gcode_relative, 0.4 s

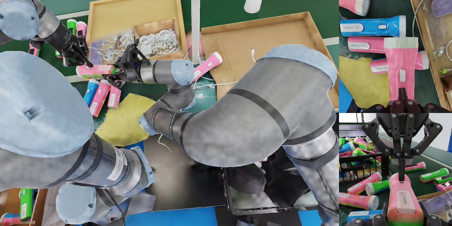R 422 406 171, 1 97 -26, 100 -2 -1, 42. L 422 471 197, 0 -26 -96, 100 -1 0, 0. Camera 77 -1 776, 35 21 -91, 26 -96 -12

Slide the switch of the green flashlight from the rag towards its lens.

T1 G91 G1 X0.3 Y-0.2 Z-0.3 A0.0 B0.0 C0.0 S13.3
T2 G91 G1 X-0.3 Y7.1 Z-6.6
